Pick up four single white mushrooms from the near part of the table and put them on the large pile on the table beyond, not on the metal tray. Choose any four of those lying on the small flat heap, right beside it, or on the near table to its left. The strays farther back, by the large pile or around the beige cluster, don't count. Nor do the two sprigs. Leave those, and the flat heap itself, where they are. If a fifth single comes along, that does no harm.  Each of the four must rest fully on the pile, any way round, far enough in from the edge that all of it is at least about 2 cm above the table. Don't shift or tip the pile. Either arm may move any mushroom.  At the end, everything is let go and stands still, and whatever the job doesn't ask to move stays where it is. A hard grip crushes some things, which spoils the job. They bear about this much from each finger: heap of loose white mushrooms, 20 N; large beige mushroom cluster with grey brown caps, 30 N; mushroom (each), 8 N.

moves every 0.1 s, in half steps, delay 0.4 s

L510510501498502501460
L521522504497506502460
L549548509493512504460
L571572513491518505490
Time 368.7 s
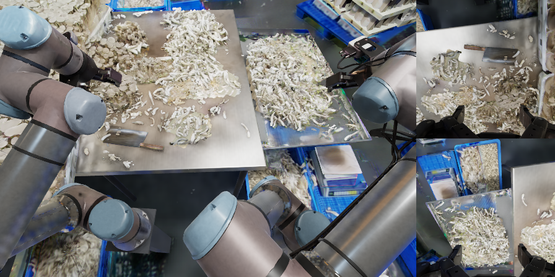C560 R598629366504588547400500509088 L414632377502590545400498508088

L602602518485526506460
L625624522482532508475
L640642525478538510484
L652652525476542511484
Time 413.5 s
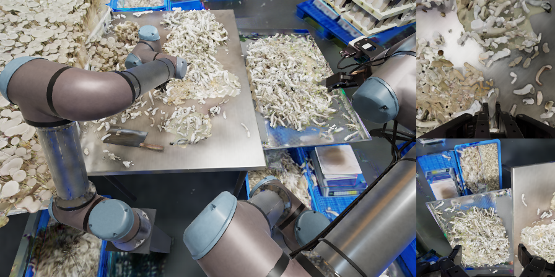C560 R598629366504588547400500509088 L441713445500600500424500435014

L584558593500530500500
L557552564500516500500
L537546541498508501500
L522532522
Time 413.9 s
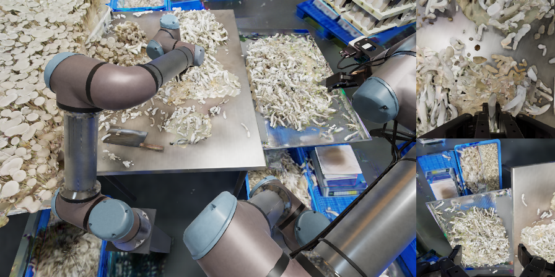C560 R598629366504588547400500509088 L459716464500600500405500468014

L511522512
L506514506
L504510503
L500508500
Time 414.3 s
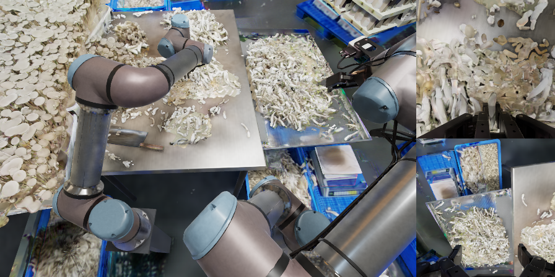C560 R598629366504588547400500509088 L467721474500600500403500477014

L500506500
L500506500
hold
hold
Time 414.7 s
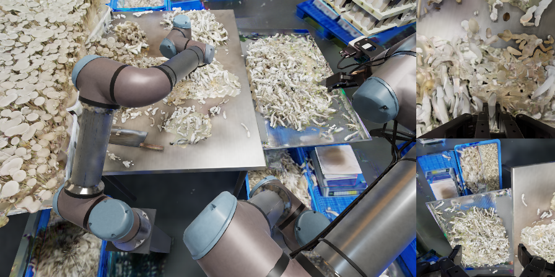C560 R598629366504588547400500509088 L468723475500600500403500477014

hold
hold
hold
hold
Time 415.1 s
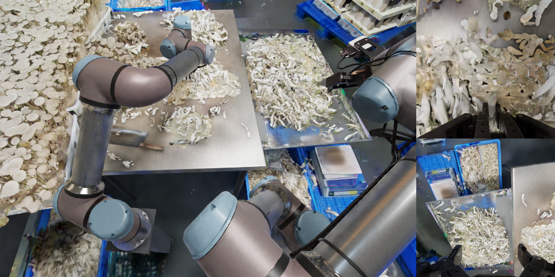C560 R598629366504588547400500509088 L468724475500600499403500478014

L500498500502500499523
L500498500502500499523
L500498500502500499523
L499496498500500500523
L500496500500500500508
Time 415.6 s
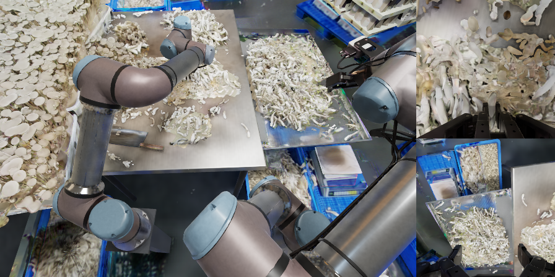C560 R598629366504588547400500509088 L468724475500600499403500478014

hold
hold
hold
hold
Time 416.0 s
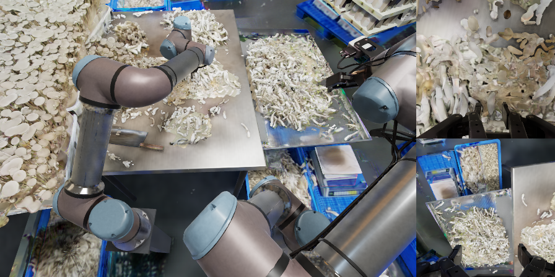C560 R598629366504588547400500509088 L468724475500600500403500478037

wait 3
L499492498
L499482498
L499456498
L501430497
L501404497
L501384497
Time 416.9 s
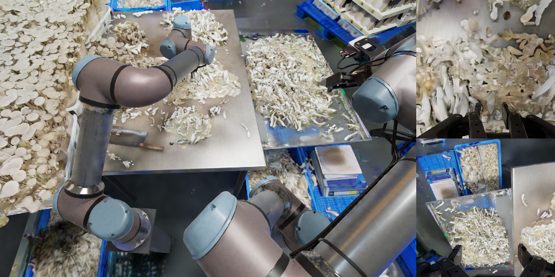C560 R598629366504588547400500509088 L468723475500600500403500478037

L503384496
L503390496
L501410497
L501430497
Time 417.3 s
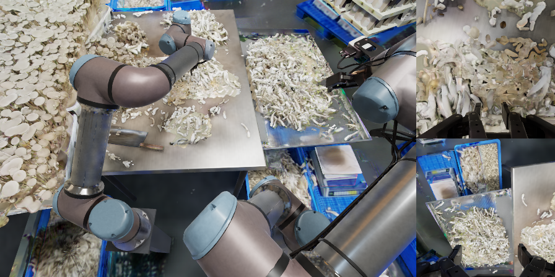C560 R598629366504588547400500509088 L468716474500600499403500478037

L501454497
L501472497
L502484499
L500490500
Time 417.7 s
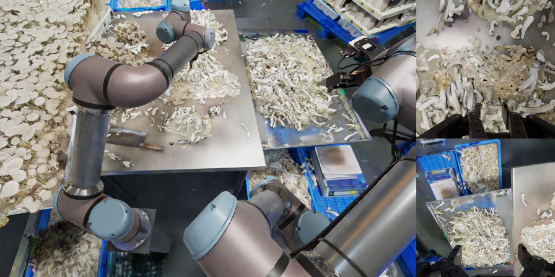C560 R598629366504588547400500509088 L468703474500600500402500478037

L500494500
hold
hold
hold
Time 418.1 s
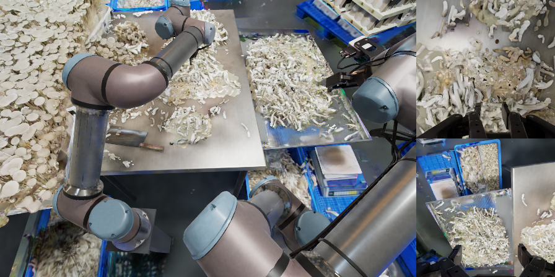C560 R598629366504588547400500509088 L468699474500600500402500478037

hold
hold
hold
hold
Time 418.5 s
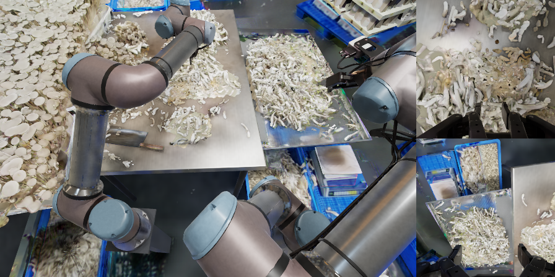C560 R598629366504588547400500509088 L468699474500600500403500478037

hold
hold
hold
hold
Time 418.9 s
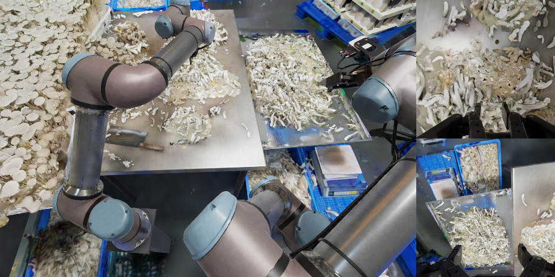C560 R598629366504588547400500509088 L468698474500600500403500478037

hold
hold
hold
hold
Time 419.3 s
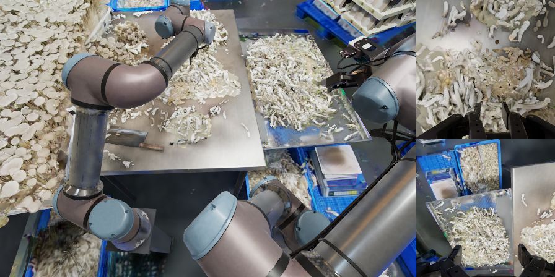C560 R598629366504588547400500509088 L468698474500600500403500478037

hold
hold
hold
hold
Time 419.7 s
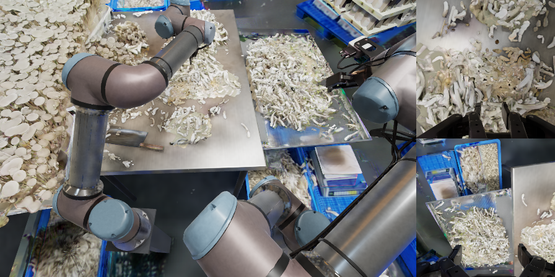C560 R598629366504588547400500509088 L468698474500600500403500478037

done
